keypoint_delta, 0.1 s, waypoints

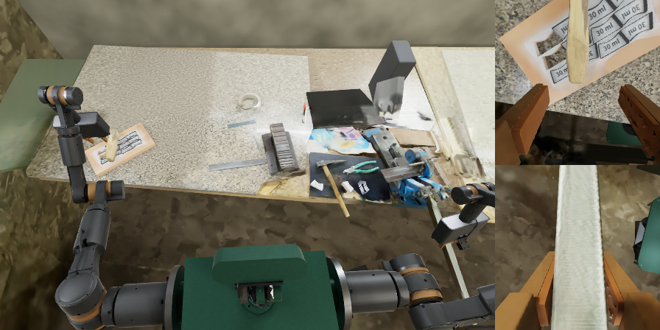R 695 965 212, 7 94 -32, -97 -1 -25, 22. L -561 844 569, 0 99 12, 100 -1 10, 44. Camera 996, 0 88 48, 100 0 0

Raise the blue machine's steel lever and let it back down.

R501467521506472445528472448 L501500500503500501494500499
